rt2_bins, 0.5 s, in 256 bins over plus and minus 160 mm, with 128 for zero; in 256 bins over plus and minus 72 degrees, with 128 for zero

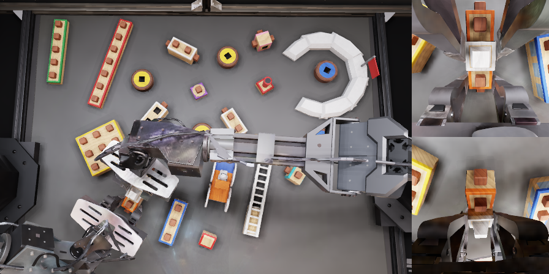R -15 143 58, -33 19 -93, -51 -86 0, 30. L -49 165 16, 27 -16 -95, -52 -85 -1, 31. Camera 3 0 712, 14 0 -99, 0 -100 0

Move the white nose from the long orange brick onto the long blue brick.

0 135 120 157 124 128 129 255 128 125 132 126 128 128 255
